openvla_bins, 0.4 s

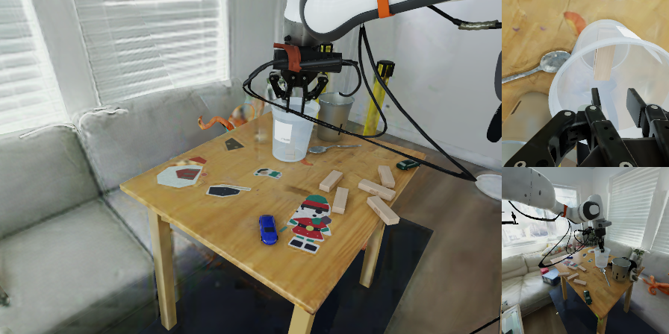R 110 -147 802, 0 75 67, -100 -6 6, 33. Camera 420, 0 -85 -52

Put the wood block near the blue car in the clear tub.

144 120 105 78 140 143 95
